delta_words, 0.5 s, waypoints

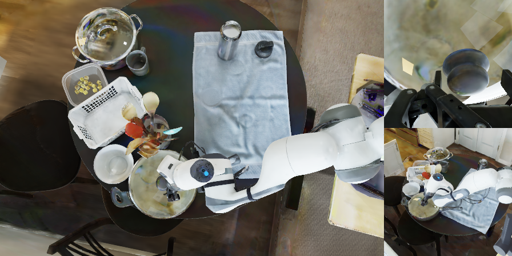R -104 1264 40, -39 92 -8, 20 0 -98, 75. Camera 1383, 0 98 20, 100 0 0

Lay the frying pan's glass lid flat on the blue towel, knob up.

R left 3 down 1 away 3 tipaway 0 open 1
